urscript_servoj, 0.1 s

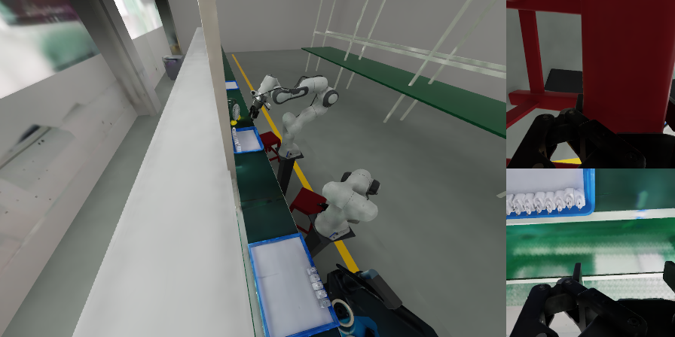R joints -4 -63 -8 -161 -3 126 -8, 346 -441 388, 47 2 -88, 1 100 3, 88. L joints -146 98 -12 -84 85 99 -94, -217 91 -336, 62 -70 -35, 23 -26 94, 80. Camera 562 686 1021, -14 -67 -73, -98 21 0
servoj([-0.0718, -1.1050, -0.1359, -2.8094, -0.0491, 2.2033, -0.1414]) # right
rq_move(0) # right
servoj([-2.5422, 1.7090, -0.2153, -1.4588, 1.4911, 1.7278, -1.6382]) # left
rq_move(21) # left

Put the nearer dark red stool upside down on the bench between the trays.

servoj([-2.5257, 1.5962, -0.1876, -1.5988, 1.4759, 1.6783, -1.6673]) # left
rq_move(138) # left
